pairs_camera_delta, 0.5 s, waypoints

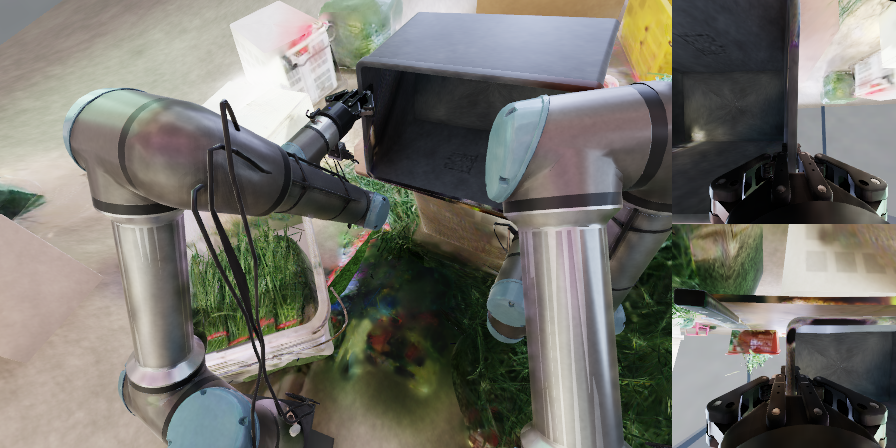R 468 -69 722, 55 -69 47, -82 -34 47, 14. L 72 -321 812, 54 -69 47, -82 -33 46, 14. Camera 729, -22 -58 -78

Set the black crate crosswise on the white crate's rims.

R: position x=-34 y=-47 z=-96 rotation rx=-19.3 ry=-7.9 rz=+10.4 grip=-14 | L: position x=+5 y=-84 z=-54 rotation rx=-19.5 ry=-7.5 rz=+10.7 grip=-14
